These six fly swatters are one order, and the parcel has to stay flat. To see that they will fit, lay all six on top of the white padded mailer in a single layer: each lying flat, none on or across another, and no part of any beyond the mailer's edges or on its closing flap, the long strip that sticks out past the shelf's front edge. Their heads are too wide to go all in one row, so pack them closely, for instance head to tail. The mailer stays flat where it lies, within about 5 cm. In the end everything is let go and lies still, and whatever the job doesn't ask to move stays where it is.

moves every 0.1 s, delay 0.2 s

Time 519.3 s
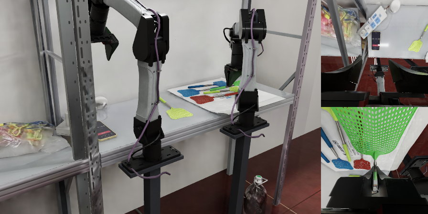C522 R587624627501600498548498412008 L439569538471588537581501559087

R520520515504508498493
R509523512504504498493
R504526507503502498493
R502527505502502498493
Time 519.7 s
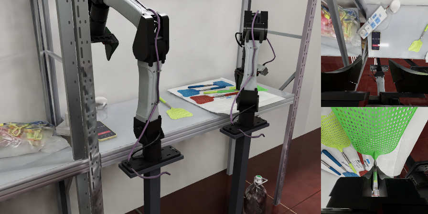C522 R596631631501600499538499408008 L439569538471588537581501559087

R503520505502502498493
R504513505503502498493
R504505505503502498493
R503502504502502498493
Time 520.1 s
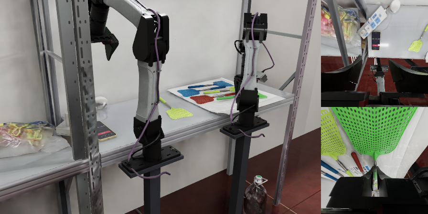C522 R596639631501600499538499407008 L439569538471588537581501559087

R502500503
R502499501
R502499500
R502499500
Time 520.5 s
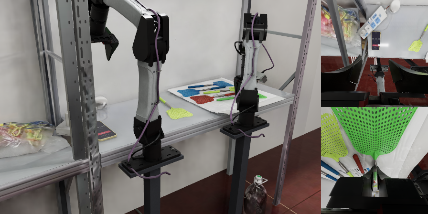C522 R596639632501600501538500407008 L439569538471588537581501559087

R502499500
R502499500
R502499500
R502499500
R502499500
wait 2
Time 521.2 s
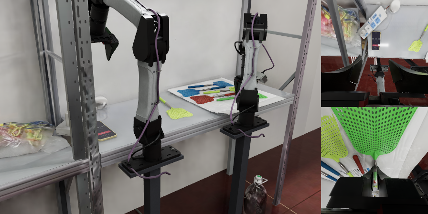C522 R596639632502600501536500407008 L439569538471588537581501559087

hold
R500499500500500500517
R500500500500500500517
R500500500500500500514
hold
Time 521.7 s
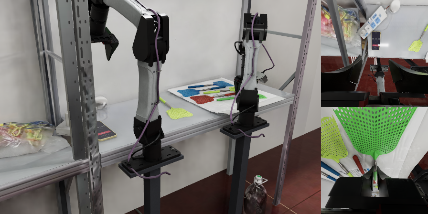C522 R596639632503600501536500407023 L439569538471588537581501559087

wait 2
R499481500
R499463500
R492450498500497500500
R484442496501493500500
R462450486500483501500
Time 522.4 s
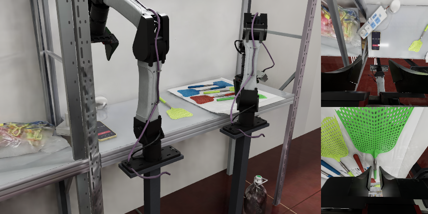C522 R597635634503600500536499407024 L439569538471588537581501559087

R443459478499473501500
R425472472498462501500
R418480469498454502500
R416486468498450502500
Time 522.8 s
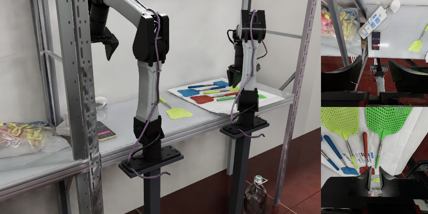C522 R581624631503600502555500417024 L439569538471588537581501559087

R417489467498448502500
R417490468498447502500
R417490471497446502500
R416492474497447502500
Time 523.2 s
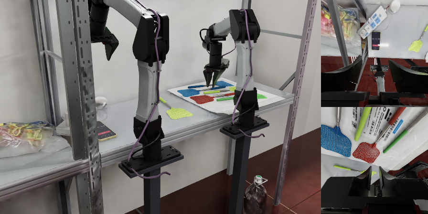C522 R553623622502600502591499458024 L439569538471588537581501559087

R417496474495447501500
R423501473495452500500
R429503474495456499500
R448509478495466499500
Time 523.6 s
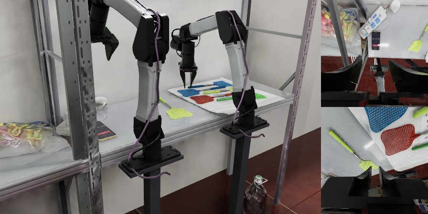C522 R523622617500600504599500511024 L439569538471588537581501559087

R464513482495475498500
R485516488495485498500
R494517493495491499500
R498518496496495500500
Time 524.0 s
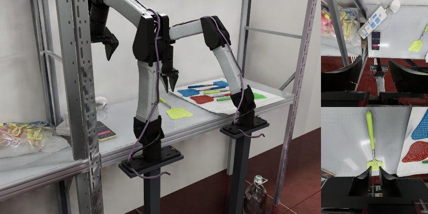C522 R508627612501600503592498539024 L439569538471588537581501559087

R497521497497496501500
R497521496497496501500
R496517497497497501500
R496511498497497502500
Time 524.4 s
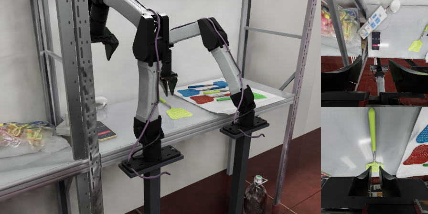C522 R509631611502600502591497540024 L439569538471588537581501559087

R496507498497497502500
R497507497497497501500
R498506496497497501500
R498506496497497501500
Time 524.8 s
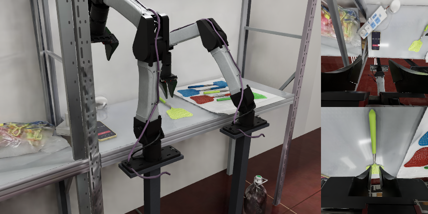C522 R508633612502600502591498541024 L439569538471588537581501559087

R498506496497497501500
R498506496496497501500
R499506496496497501500
R499505496496497501500
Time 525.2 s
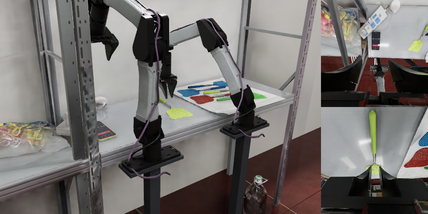C522 R508633612501600502591498541024 L439569538471588537581501559087

R498505495496497501500
R498505494496497501500
R498505494496498501500
R498506495496498501500
R498516495496498501500
R499527494496498501500
R498535494496498501500
R497537495497498501500
R494522497498498502500
R493508499498498503500
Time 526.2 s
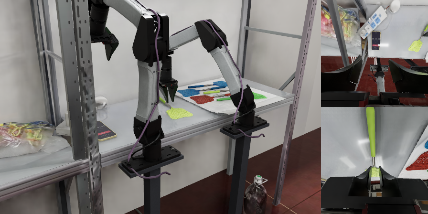C522 R509641611503600501591497541024 L439569538471588537581501559087

R493500499498498503500
R495500499498498503500
R494500498498498503500
R494500498498498503500
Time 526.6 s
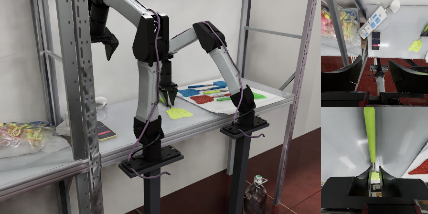C522 R509643611503600501591497541024 L439569538471588537581501559087

R495499498498498503500
R495499498498498502500
R495500498498498502500
R495499498498498502500
R496499498498498502500
R495499498498498503500
R496500498498498502500
R496499498498498502500
R495499498498498502500
R496499498498498502476
R496499498498498502476
R496499498498498502489
R496499498498498502492
R496499498498498502492
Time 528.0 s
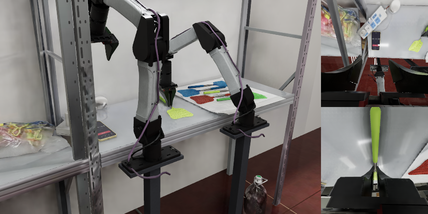C522 R509643611503600501591497541008 L439569538471588537581501559087

R496500498498498502492
R496478499498498502492
R497457500
R505443499499503501492
R517439496498506500492
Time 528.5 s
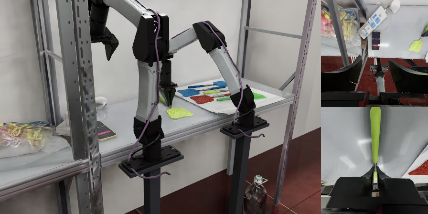C522 R507639612501600501591499542008 L439569538471588537581501559087

R543448492497516498492
R560452495498526499492
R576463497499539500492
R584476495498546499492
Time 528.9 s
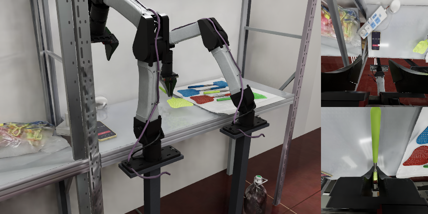C522 R514627613500600500594500533008 L439569538471588537581501559087

R585486495498551499492
R580491497499553500492
R577491500501554501492
R575491502503554502492
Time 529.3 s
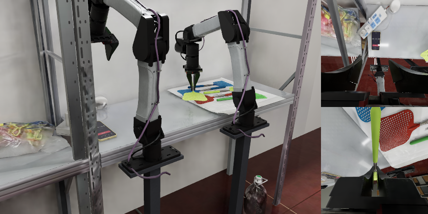C522 R544623612503600495599496484008 L439569538471588537581501559087

R574492503504553502492
R574494503504552501492
R569499502503546501492
R564505502502541501492
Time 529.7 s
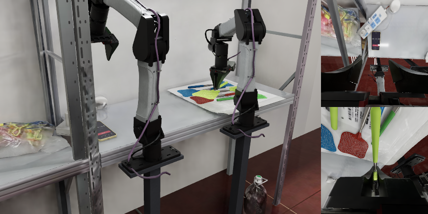C522 R571622613501600495573496432008 L439569538471588537581501559087

R547514501502529501492
R532520501503521501492
R514526501503511501492
R504529502503506501492
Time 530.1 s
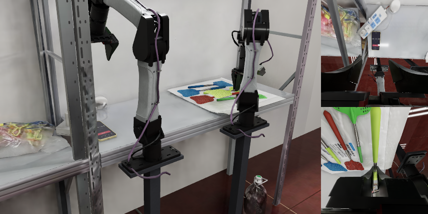C522 R591626613499600495542496410008 L439569538471588537581501559087

R499530504502503500492
R499531504502502500492
R499524504502502500492
R500518503502502500492
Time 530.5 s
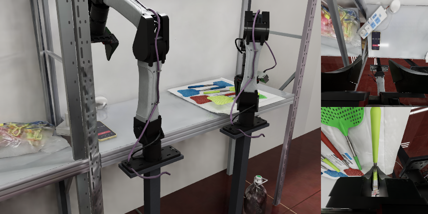C522 R591635613499600496540497408008 L439569538471588537581501559087

R500510503502502500492
R499506502
R499504499
R498503498
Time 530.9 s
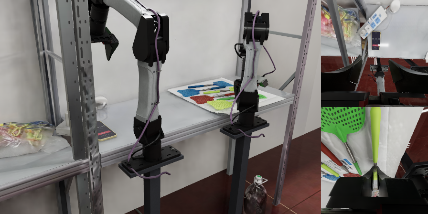C522 R592638614500600498540499408008 L439569538471588537581501559087

R498503497
R498503496
R498503496
R498503496
R498503496
R498503496
R498503496
R498503497
R499502498
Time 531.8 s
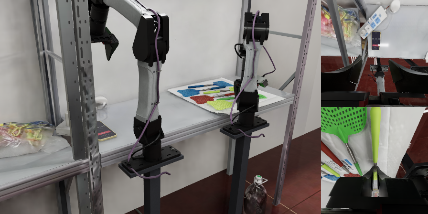C522 R592639614500600498540498408008 L439569538471588537581501559087

hold
hold
hold
R499500500500500500516
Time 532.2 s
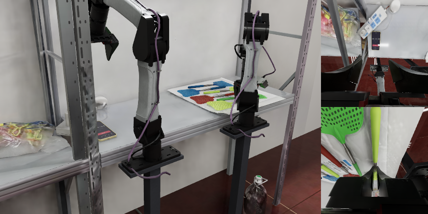C522 R591639614499600498539498408008 L439569538471588537581501559087

R500500500500500500516
R500500500500500500514
hold
hold
hold
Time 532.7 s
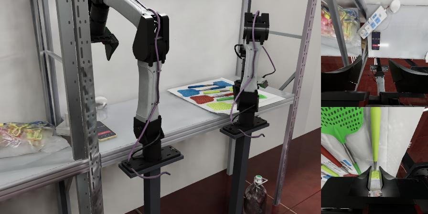C522 R591639614499600498539498408023 L439569538471588537581501559087

R501476500
R501452500
R494436498500497500500
R486428495501495500500
R466441481500487500500
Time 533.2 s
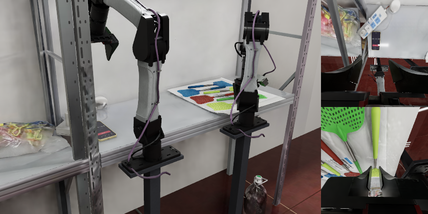C522 R592632616499600498539499408023 L439569538471588537581501559087

R448456472497481500500
R433473466496473500500
R428481467498469500500
R426485470500467500500
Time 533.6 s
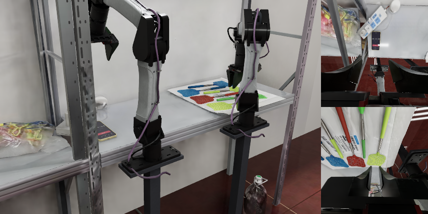C522 R577619612500600498557499418023 L439569538471588537581501559087

R426486471502466500500
R427487473502466501500
R427487476502467501500
R427494478501467500500
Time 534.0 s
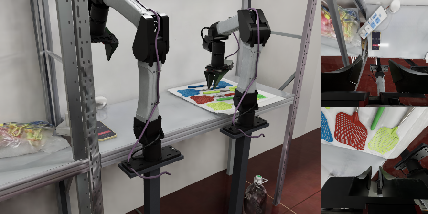C522 R551618602500600499585499448023 L439569538471588537581501559087

R427498477500467499500
R434502480500472500500
R440504484501475500500
R459504490501482501500
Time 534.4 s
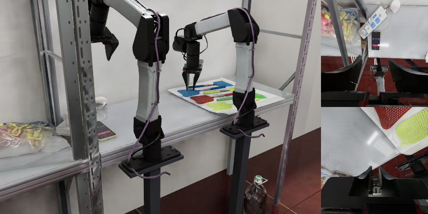C522 R526619595501600499598499482023 L439569538471588537581501559087

R471502495502487502500
R485498500502493502500
R490495503502495502500
R492494504502496502500
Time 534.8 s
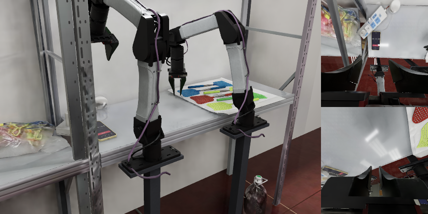C522 R517622591503600498600497496023 L439569538471588537581501559087

R493494503502496502500
R494495502502496502500
R494495502502496502500
R494495502502496502500
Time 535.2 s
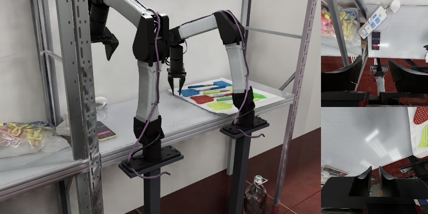C522 R516622591502600498600498496023 L439569538471588537581501559087

R494495502502496502500
R494495502502496502500
R494495503502497502500
R496496502
R499499502
R500500501
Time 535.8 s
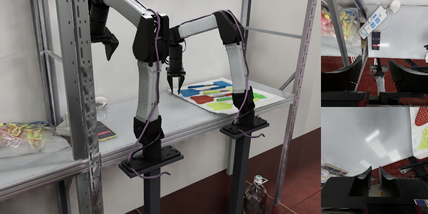C522 R515620592500600499600500499023 L439569538471588537581501559087

hold
hold
hold
hold
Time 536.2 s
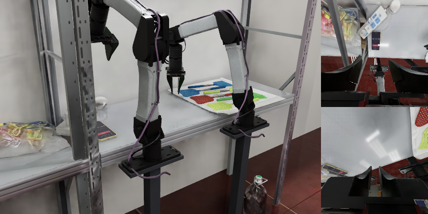C522 R515620592500600499600500499023 L439569538471588537581501559087

hold
hold
hold
hold
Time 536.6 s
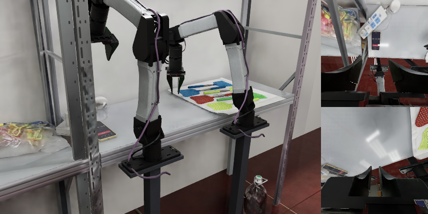C522 R515620592500600499600500499023 L439569538471588537581501559087

hold
hold
hold
hold
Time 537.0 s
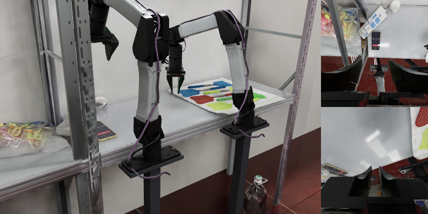C522 R515620592500600499600500499023 L439569538471588537581501559087

done
